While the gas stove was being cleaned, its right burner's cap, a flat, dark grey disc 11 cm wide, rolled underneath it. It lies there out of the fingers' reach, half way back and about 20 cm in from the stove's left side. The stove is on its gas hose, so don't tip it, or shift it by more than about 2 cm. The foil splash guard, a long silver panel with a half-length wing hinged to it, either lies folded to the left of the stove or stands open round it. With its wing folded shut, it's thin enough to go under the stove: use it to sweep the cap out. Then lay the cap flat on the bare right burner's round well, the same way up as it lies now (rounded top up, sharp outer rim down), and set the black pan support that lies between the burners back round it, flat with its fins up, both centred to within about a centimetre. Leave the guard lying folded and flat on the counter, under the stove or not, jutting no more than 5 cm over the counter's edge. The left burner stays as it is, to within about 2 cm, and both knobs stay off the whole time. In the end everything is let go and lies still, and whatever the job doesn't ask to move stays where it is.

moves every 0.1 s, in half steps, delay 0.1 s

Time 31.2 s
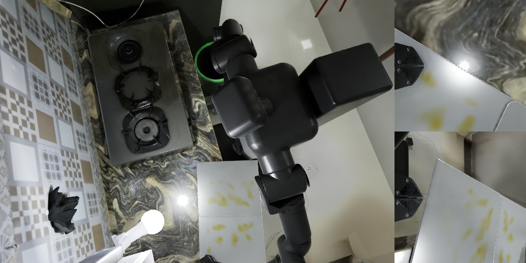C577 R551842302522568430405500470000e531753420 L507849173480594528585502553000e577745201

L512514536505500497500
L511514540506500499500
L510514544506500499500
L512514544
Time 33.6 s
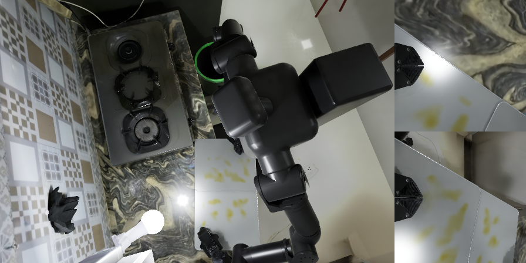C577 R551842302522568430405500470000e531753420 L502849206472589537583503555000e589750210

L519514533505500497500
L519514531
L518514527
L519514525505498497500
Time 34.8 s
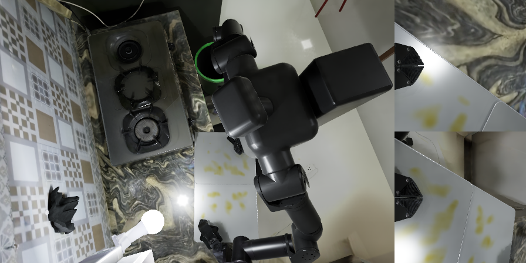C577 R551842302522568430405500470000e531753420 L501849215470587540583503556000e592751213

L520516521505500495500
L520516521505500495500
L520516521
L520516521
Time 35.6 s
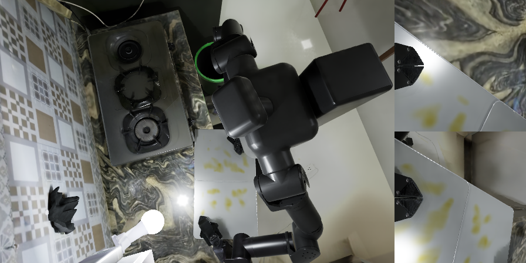C577 R551842302522568430405500470000e531753420 L501848219469586542583503556000e592752214

L520514509
L521514507
L500500500500500500500
hold
L502500500
hold
L504502501
L504502501
L504502499
hold
L504502501
L505506503500500498500
L506510508501500496500
L509514513503500497500
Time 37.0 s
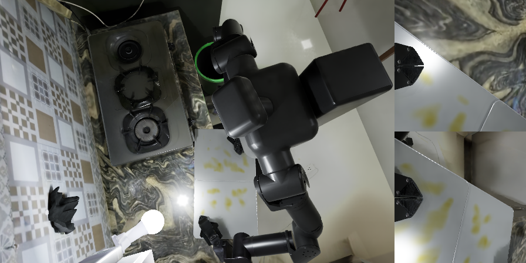C577 R551842302522568430405500470000e531753420 L501848219470586542583502556000e593752215

L511512523
L512512534505500497500
L515512541505502497500
L517512539
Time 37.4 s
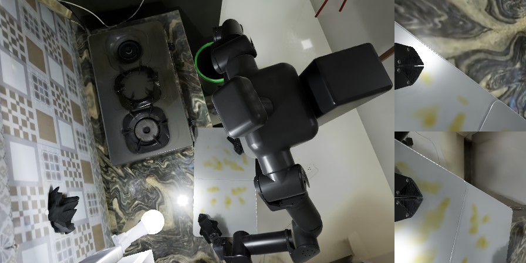C577 R551842302522568430405500470000e531753420 L500848222469585543583502555000e593753216

L517512539505500497500
L519512542507500498500
L519512542
L518512544505502497500
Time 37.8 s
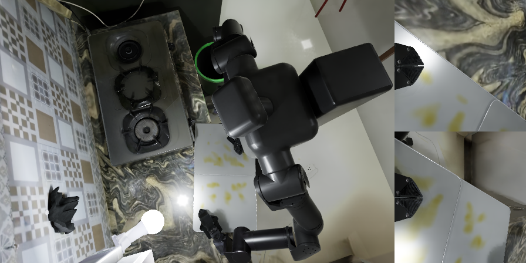C577 R551842302522568430405500470000e531753420 L500848228468583545583502555000e594754218

L519512542
L517512539504500499500
L519512540
L519512540505502497500
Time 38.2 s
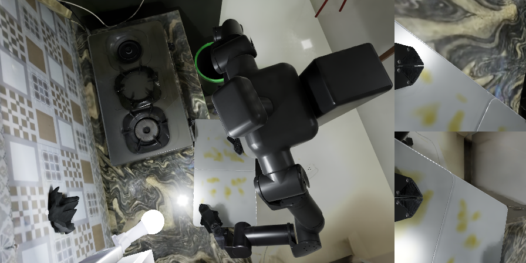C577 R551842302522568430405500470000e531753420 L501848234467582547584503555000e596754220

L519512540505502497500
L518512537
L519514540505500497500
L520514538
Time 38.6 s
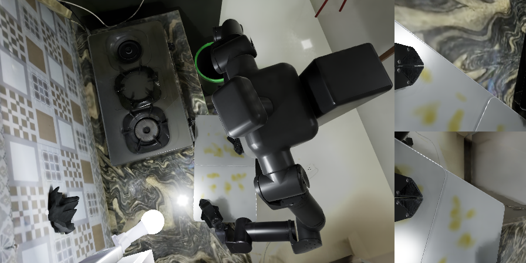C577 R551842302522568430405500470000e531753420 L501848240466581548584502554000e597755222

L520512538505502497500
L520512538
L520514538503500497500e509508523
L519514540505500497500e509508523
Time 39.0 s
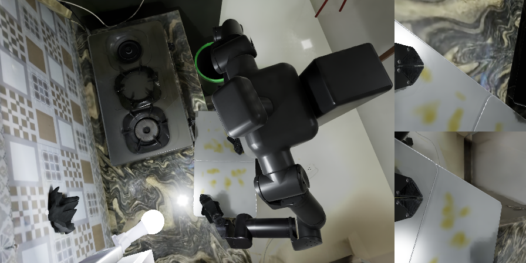C577 R551842302522568430405500470000e531753420 L501848247465579550584503554000e598755224

L520514538505500497500
L520512536
L522512536503502495500
L520514536505502495500
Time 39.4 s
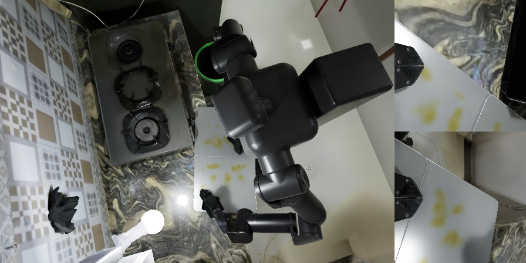C577 R551842302522568430405500470000e531753420 L502848253465578552584503554000e600756227

L518514535
L518514537503500497500
L518512535505500497500
L519514533
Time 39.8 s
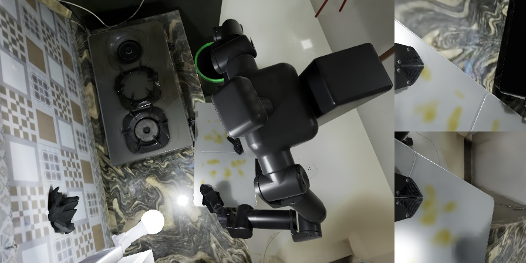C577 R551842302522568430405500470000e531753420 L502848259464576554585502553000e600757229

L519514533503500497500
L518514535503502497500
L521514534
L519514533503500497500
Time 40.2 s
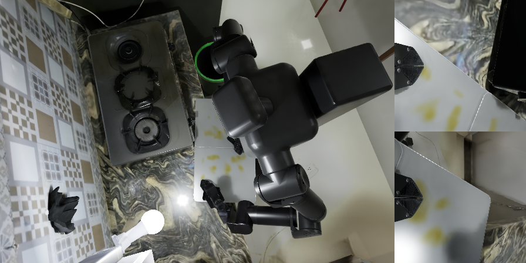C577 R551842302522568430405500470000e531753420 L502848265464574556585502553000e601758232

L519514533503500497500
L519514533503502497500
L517514533
L517516533503500497500
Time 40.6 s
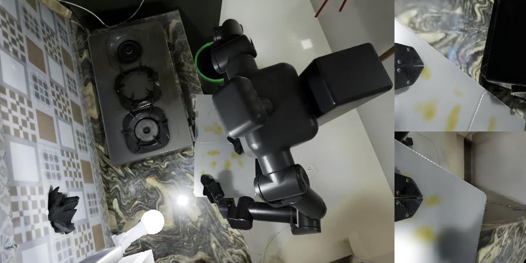C577 R551842302522568430405500470000e531753420 L503848271463573558585502552000e601758234

L517514533
L519514531503502497500
L519516531
L515516530503502497500e503506521
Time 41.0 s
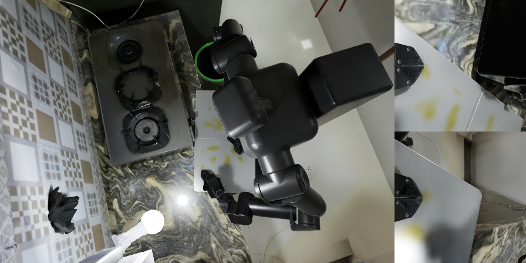C577 R551842302522568430405500470000e531753420 L503848278462571560586502552000e602759236

L513516530e503506523
L513516530503500497500
L513518530
L514518528501500496500
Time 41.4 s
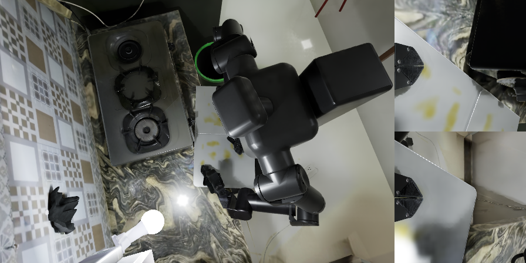C577 R551842302522568430405500470000e531753420 L503848284462569562586502551000e602761240

L512518528501500496500
L512518526501500496500
L512518526501502496500
L512518526501502496500
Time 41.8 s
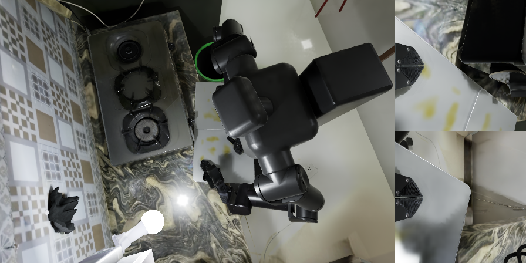C577 R551842302522568430405500470000e531753420 L502848291461567563586502551000e601762243

L510520527501500496500
L508520527501500496500
L508518525501500496500
L509518521501500496500
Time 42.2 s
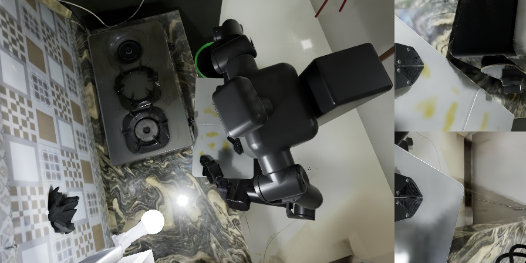C577 R551842302522568430405500470000e531753420 L501848297461565565586501551000e600763245

L511518521501502496500
L511518523500502498500
L508518525
L508518525501500496500
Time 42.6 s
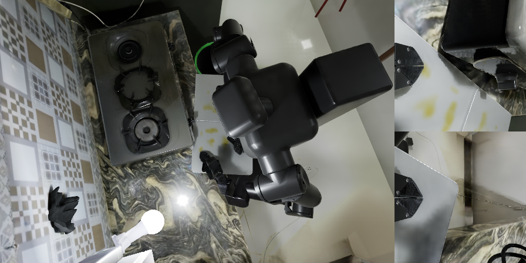C577 R551842302522568430405500470000e531753420 L501848303460563567587502550000e599764247

L506520526
L506520526501500496500
L506520524501502496500
L507520522
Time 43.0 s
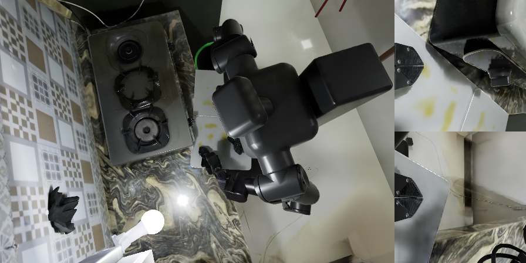C577 R551842302522568430405500470000e531753420 L500848309460561569587501550000e598765250

L507522520499500498500
L508522518e490504491
L509522514499502496500e487506487
L512522511
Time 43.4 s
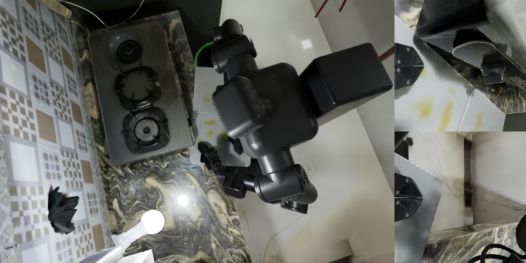C577 R551842302522568430405500470000e531753420 L498848315459559570587502550000e597766251

L512522501
L514522503499500496500
L511522505
L510522509
